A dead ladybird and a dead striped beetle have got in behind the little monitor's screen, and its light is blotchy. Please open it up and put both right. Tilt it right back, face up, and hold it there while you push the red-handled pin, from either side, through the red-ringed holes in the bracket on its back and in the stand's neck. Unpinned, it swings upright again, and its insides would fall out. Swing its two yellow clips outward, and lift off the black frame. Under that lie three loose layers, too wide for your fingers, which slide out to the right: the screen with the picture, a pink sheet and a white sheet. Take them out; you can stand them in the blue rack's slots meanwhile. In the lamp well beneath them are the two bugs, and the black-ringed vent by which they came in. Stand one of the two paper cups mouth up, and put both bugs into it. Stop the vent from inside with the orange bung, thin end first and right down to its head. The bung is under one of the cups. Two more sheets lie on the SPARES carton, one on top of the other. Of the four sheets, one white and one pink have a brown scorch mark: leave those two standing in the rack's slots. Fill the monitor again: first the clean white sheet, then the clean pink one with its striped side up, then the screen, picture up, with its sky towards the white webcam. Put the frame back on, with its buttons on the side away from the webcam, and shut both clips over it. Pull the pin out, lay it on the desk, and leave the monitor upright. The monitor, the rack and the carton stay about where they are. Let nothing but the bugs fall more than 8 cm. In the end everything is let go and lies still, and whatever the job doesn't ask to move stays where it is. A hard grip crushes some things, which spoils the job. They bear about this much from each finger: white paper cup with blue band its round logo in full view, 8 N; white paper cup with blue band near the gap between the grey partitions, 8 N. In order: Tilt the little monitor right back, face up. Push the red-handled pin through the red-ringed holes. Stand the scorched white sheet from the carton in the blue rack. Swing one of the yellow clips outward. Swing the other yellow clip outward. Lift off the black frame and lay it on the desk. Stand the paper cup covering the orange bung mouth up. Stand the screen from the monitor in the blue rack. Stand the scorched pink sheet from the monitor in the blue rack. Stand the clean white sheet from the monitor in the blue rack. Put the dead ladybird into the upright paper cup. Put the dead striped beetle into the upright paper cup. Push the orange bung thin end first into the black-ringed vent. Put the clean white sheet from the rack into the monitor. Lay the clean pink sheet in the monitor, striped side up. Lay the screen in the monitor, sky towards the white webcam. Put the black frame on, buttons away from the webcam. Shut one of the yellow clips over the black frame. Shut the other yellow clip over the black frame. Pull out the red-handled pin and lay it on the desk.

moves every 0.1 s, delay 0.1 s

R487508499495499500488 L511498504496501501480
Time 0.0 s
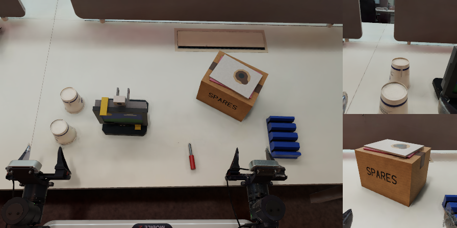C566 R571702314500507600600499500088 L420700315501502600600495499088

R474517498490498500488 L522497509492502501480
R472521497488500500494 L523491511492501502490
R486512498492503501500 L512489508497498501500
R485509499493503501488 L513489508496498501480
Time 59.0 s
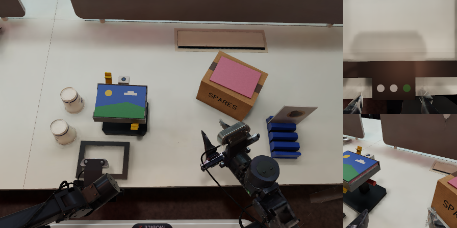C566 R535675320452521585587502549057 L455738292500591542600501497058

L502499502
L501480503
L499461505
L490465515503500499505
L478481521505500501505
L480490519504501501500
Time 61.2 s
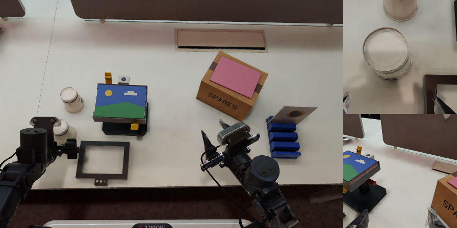C566 R535675320452521585587502549057 L422718323498579561600501501082

L499491512505502498500
L499491512504502499500
L499491512504502499500
L500491511504502498500
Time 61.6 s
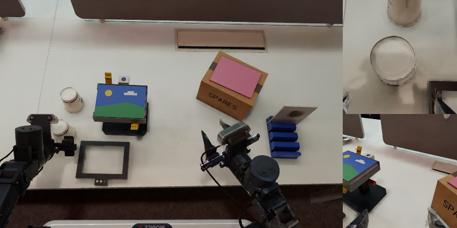C566 R535675320452521585587502549057 L420718326498578562600502501082

L502492509504502498500
L504492507504502498500
L504493506503502498500
L504493506503501498500
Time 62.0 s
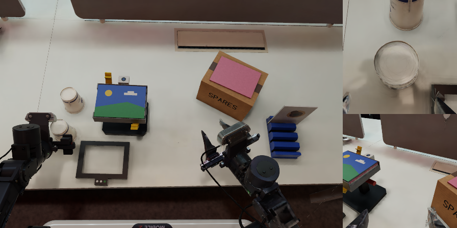C566 R535675320452521585587502549057 L419717327498578563600501501082

L504493506503501499500
L504493506503501499500
L503493506503501499500
L502493506503501499500
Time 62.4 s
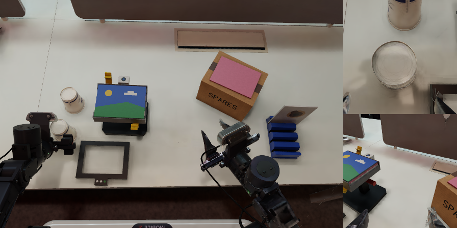C566 R535675320452521585587502549057 L420717327499578563600501500082

L502493506503501499500
L502493506503501498500
L502494506503501498500
L503494506503501498500
L504493506503501499500
L504493505503501499500
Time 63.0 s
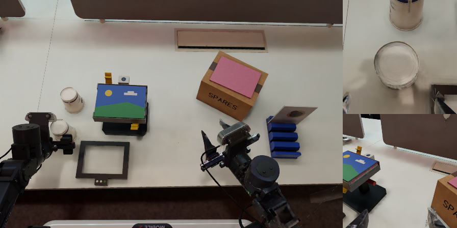C566 R535675320452521585587502549057 L419717327499578563600501501082

L503493505503501498500
L502493506503501499500
L503493506503501499500
L503493505503501498500
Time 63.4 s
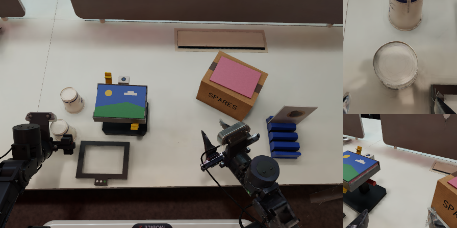C566 R535675320452521585587502549057 L419717327499578563600501501082

L503494505503501498500
L503494505503501498500
L503493505503501498500
L503494506503501498500
L504496507503502498500
L504498509503502498500
L504500510503502499500
L504499508503502499500
L504496506503502498500
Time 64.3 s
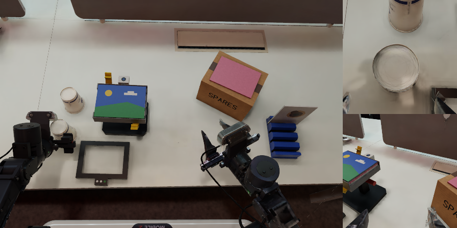C566 R535675320452521585587502549057 L419719328499578563600501500082

L504495505503502498500
L504495505503501498500
L504495505503501499500
L504495504503501499500
L503495504503501499500
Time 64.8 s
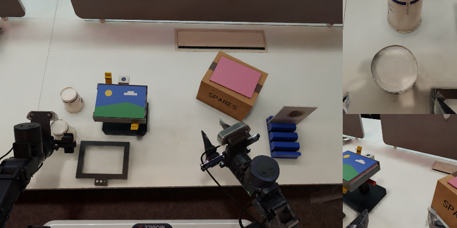C566 R535675320452521585587502549057 L420719328499577563600501499082

L502495505503501499500
L502495505503501499500
L502495505503501498500
L502495505502501498500
L503495505502501498500
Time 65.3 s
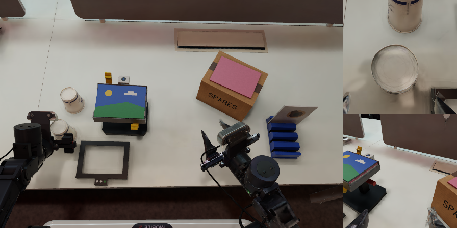C566 R535675320452521585587502549057 L419719328499577563600501500082

L504495504503501499500
L504494504503501499500
L503494505503501498500
L502495505502501498500
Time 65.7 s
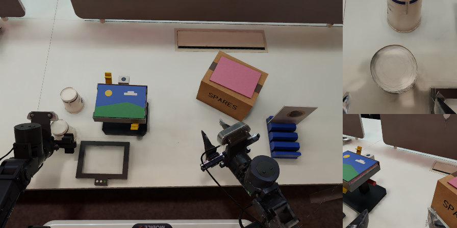C566 R535675320452521585587502549057 L420719328499577563600501499082

L503495505502501498500
L504495505503501498500
L504494505503501499500
L504494505503502499500
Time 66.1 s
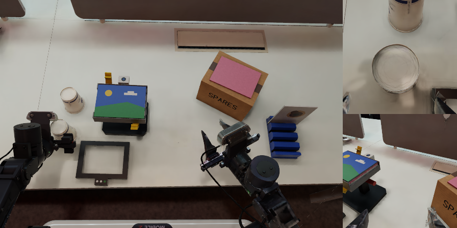C566 R535675320452521585587502549057 L420719328499577563600501500082

L503494504503501498500
L503494505503501498500
L503494505503501498500
L503495504502501498500
L503495504502501498500
L503495504502501498500
L503495504502501499500
L505500511502501499500
L507505517502501498500
L505506520504501498495
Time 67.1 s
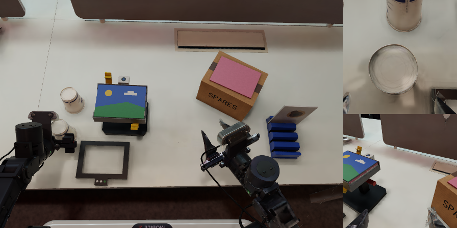C566 R535675320452521585587502549057 L420721330500578562600501499082

L503505519505501499495
L503507517504501499495
L503508516503501499495
L503502512503501498500
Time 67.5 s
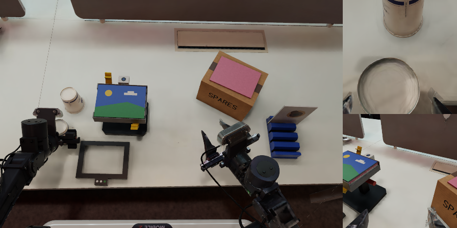C566 R535675320452521585587502549057 L421725334500578563600501499075

L502497508503500498500
L503495506503501498500
L503495505503501499500
L503495505503501499495
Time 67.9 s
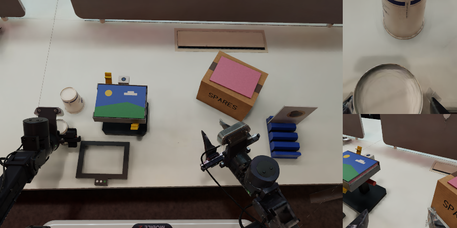C566 R535675320452521585587502549057 L420727335499577563600501499073

L503495505503501498495
L503495505503501498495
L503495505503501498495
L503495505503501499495
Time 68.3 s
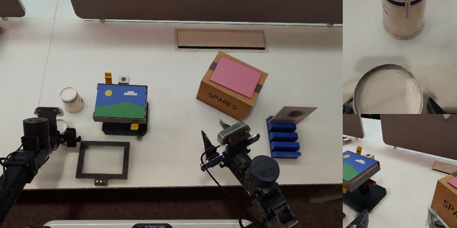C566 R535675320452521585587502549057 L420727335499577563600501499065

L503495505502501499495
L502496504502501499495
L503496503502501499495
L503496503502501499495
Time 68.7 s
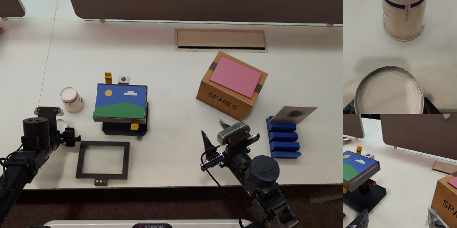C566 R535675320452521585587502549057 L420726336499577564600501499060

L503496503502501498495
L503496503501501498495
L502496503502501499508
L501482502
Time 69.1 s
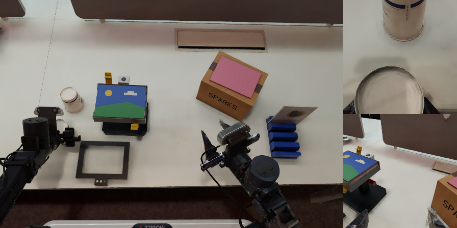C566 R535675320452521585587502549057 L420726336500577564600501499059

L501467501
L500466488
L500478476
L501490476
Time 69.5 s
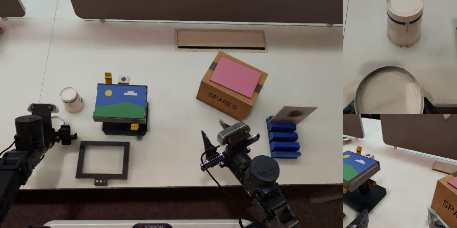C566 R535675320452521585587502549057 L420715332499575566600501500059

L502496479
L502498481
L502498483
L502498487
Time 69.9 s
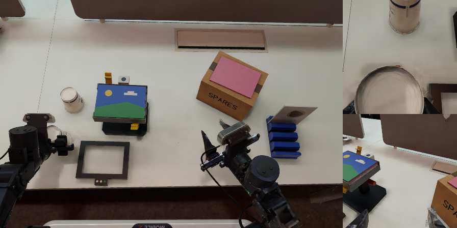C566 R535675320452521585587502549057 L420714325499576565600501500059

L502497490
L503498492
L503498492
L503498493
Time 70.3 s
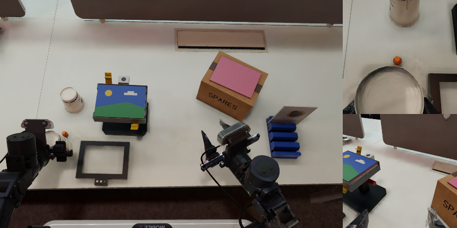C566 R535675320452521585587502549057 L420714320500576565600501499059

L502498493
L502499494
L502499496
L502499499
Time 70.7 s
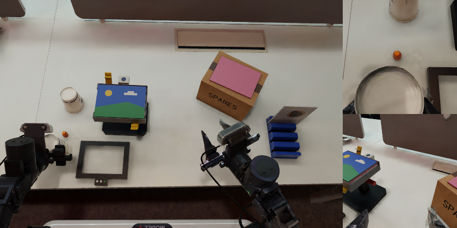C566 R535675320452521585587502549057 L420714318500576565600501499059

L502499501
L502499501
L502499501
L502499501
L502498501
L502498501
L502498501
L502498501
L502499501
L502498501
L502498501
R496499499496500507505 L513488502500500492500
R492498497493500513505 L525478502499501485500
R493499497494500512500 L522480503500501486500
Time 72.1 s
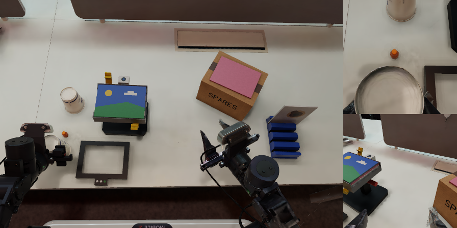C566 R535674320451521584587506549060 L422712318503576565600496499059

R492499498493499513500 L523481501500500486500
R490499497491499516500 L527478500499500484500
R491499497493499512500 L522479502500501486500
R491497497493499513506 L523480502500500485500
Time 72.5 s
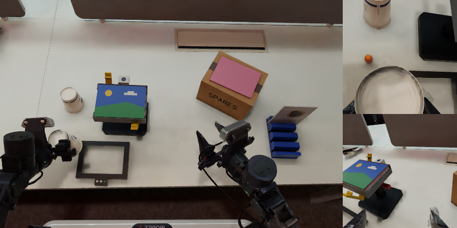C566 R531674319447521582584527548061 L432703319519574565597476499059

R490497497491499516506 L527477501499500483500
R492497498493499513500 L522479501500501486500
R491497498493499513500 L523479501500501486500
R490497497492499516500 L527476501499500483500
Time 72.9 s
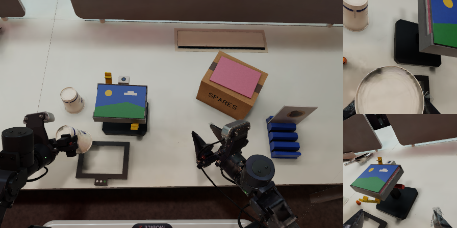C566 R529673318443520580579542545067 L438697319529570565593462499059

R492497497493499513500 L523478502500501486500
R491498497492499514506 L522479502500501486500
R489500497490499516506 L526476503500501484500
R487499496489499519506 L532472503501501480500
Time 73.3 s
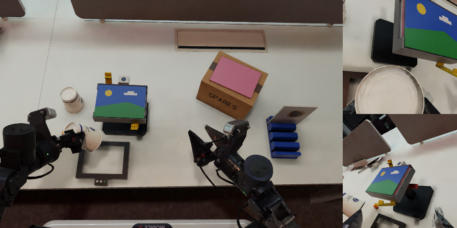C566 R526672317439517577568562540071 L448690320543564563583445500059

R487500496488499520500 L534472503501500479500
R488500496488499520505 L534474503501500478500
R488499496489499520500 L534476504501500477500
R488499496489499520500 L535479504500501477500
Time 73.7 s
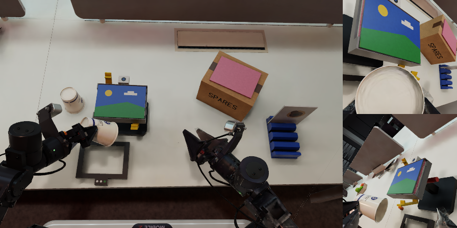C566 R521671316434513574550582530077 L460683321557551564567425500059

R488498496488499520500 L536480503500501476500
R488498497488499520506 L536481503501501476500
R489499497488499520505 L536482503501501476500
R489499497488500520506 L534481504501500476500
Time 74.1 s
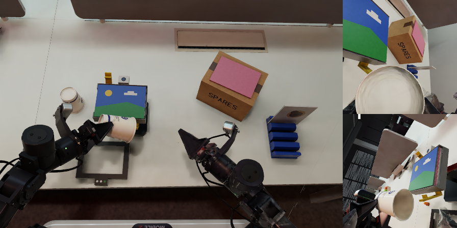C566 R517670314431508572530593519080 L471680321568537563547412501059

R489498497489500520500 L532481505501499477500
R494499499493500513500 L519484504502499485500
R495499499493500511500 L517485503502499486500
R494499499493500511500 L518486503502500486500
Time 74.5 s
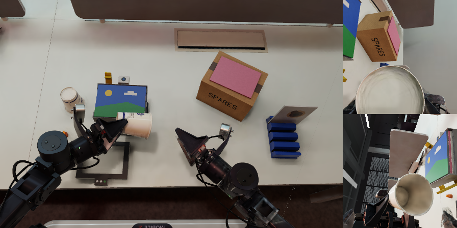C566 R514669313429502571509599506085 L482676323575519564524403501059

R493501498493500512500 L519488502501500486500
R497501499495501508500 L511488502502500490500
R499501500498501503500 L509488502502500492500
L510490501502500492500
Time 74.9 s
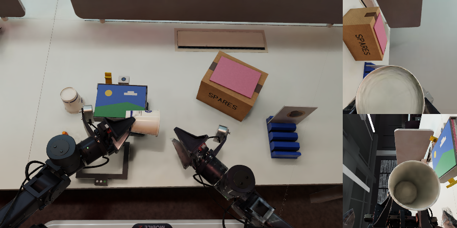C566 R512669313429499571499600500085 L488675324577510563512401501059

L511491500502500492500
L509491501502500493500
L508490501502500493500
L507491501501500493500
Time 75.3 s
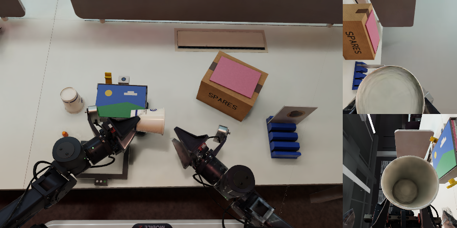C566 R512669313430499571499600500085 L491674324577505563505400501059

L508491501501500493500
L506491500502500495500
L502492500502500497500
L500493500
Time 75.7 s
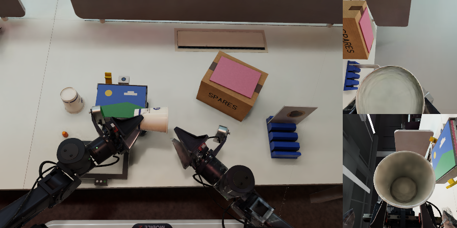C566 R512670313430500571499600500085 L494673324578501563500400501059

L500494500
L500495500
L500494500
L500494500
L500494500
L500494500
L500494500
L500495500
L500496500
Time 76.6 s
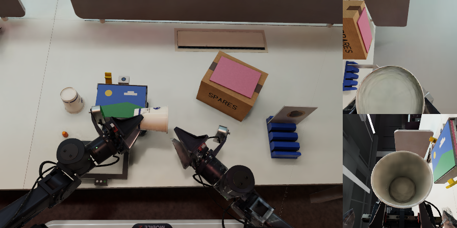C566 R512670313430500571499600500085 L494673324577500563500400501059

L501497500
L501498500
hold
R493500509500499499500
R486499517500499498500
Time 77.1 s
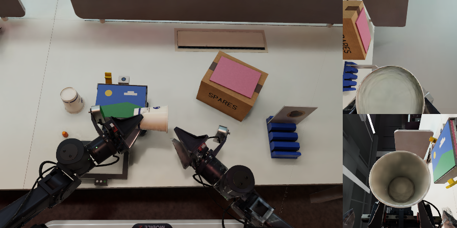C566 R511670314430500571500600499085 L494672324577500563499400500059

R484497518
R486494515502500499500
R491494509
R493495508
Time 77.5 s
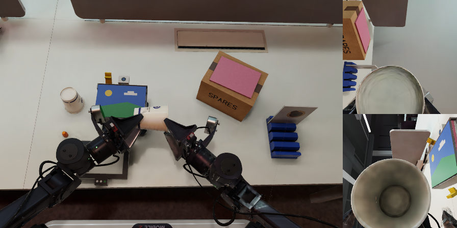C566 R506671319429503571502600499085 L494672324577499563499400500059

R492495509
R492496509
R496495505
R497495504
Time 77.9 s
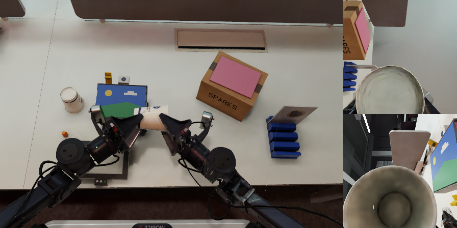C566 R503671323429503571503600499085 L494672324577499563499400500059

R496495505
R495496506
R495496506
R495496506
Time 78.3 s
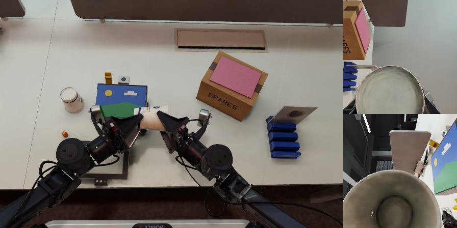C566 R501671324429503571503600499085 L494672324577499563499400500059

R497496503
R499496501
R499495501501500501495
R500496501501500501495
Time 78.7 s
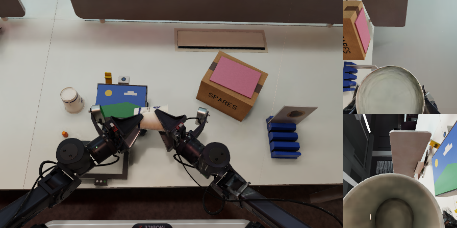C566 R500671325429503571503600499083 L494672324577499563499400500059

R500496500501500501495
R500496500501500500495
R500497500500500500495
R500497500500500500495
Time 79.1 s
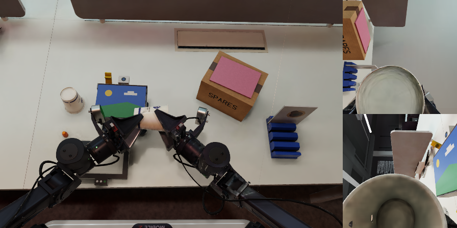C566 R500671325429502571502600499076 L494672324577499563499400500059

R500498500500500500495
R500498500500500500495
R500498500500500500495
R500499500500500500495
